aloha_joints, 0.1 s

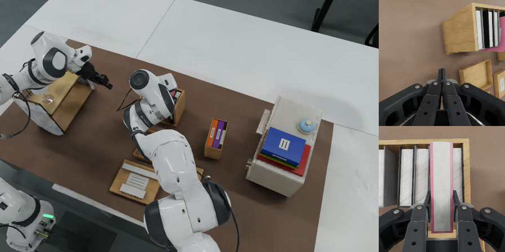R joints 43 23 -7 -90 -18 132 50, 627 25 194, 46 1 -89, -1 -100 -2, 27. L joints -16 -2 9 -120 -38 128 23, 591 290 201, 21 -50 -84, -14 -87 48, 1. Camera 5 -341 1189, 46 19 -87, 38 -93 0
[-0.280, -0.039, 0.160, -2.098, -0.671, 2.229, 0.408, 0.01, 0.756, 0.402, -0.130, -1.567, -0.318, 2.311, 0.866, 0.31]

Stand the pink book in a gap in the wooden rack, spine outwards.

[-0.280, -0.039, 0.160, -2.098, -0.671, 2.229, 0.408, 0.01, 0.765, 0.439, -0.143, -1.550, -0.353, 2.332, 0.897, 0.00]
